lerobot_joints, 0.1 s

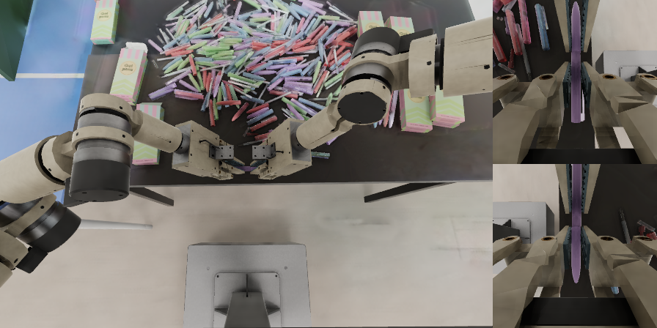R joints 23 98 140 68 -68 31 -25, 451 -24 55, 0 37 -93, 100 0 0, 10. L joints 5 99 -25 -88 -56 84 9, 452 20 56, 0 -50 -86, -100 0 0, 10. Base. Head 0 74. Camera 305 0 592, 28 0 -96, -1 -100 0
{"right_j1.pos": 22.8, "right_j2.pos": 97.8, "right_j3.pos": 139.9, "right_j4.pos": 67.6, "right_j5.pos": -67.9, "right_j6.pos": 31.3, "right_j7.pos": -25.2, "right_grip.pos": 14, "left_j1.pos": 5.0, "left_j2.pos": 99.0, "left_j3.pos": -24.9, "left_j4.pos": -87.8, "left_j5.pos": -56.4, "left_j6.pos": 84.3, "left_j7.pos": 8.6, "left_grip.pos": 14, "forward.pos": 0.0, "left.pos": 0.0, "turn_left.pos": 0.0, "pan.pos": 0.0, "tilt.pos": 74.4}

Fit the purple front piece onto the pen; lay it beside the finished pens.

{"right_j1.pos": 22.8, "right_j2.pos": 97.8, "right_j3.pos": 139.9, "right_j4.pos": 67.6, "right_j5.pos": -67.9, "right_j6.pos": 31.3, "right_j7.pos": -25.2, "right_grip.pos": 0, "left_j1.pos": 5.0, "left_j2.pos": 99.0, "left_j3.pos": -24.9, "left_j4.pos": -87.8, "left_j5.pos": -56.4, "left_j6.pos": 84.3, "left_j7.pos": 8.6, "left_grip.pos": 0, "forward.pos": 0.0, "left.pos": -9.1, "turn_left.pos": 0.0, "pan.pos": 0.0, "tilt.pos": 74.3}
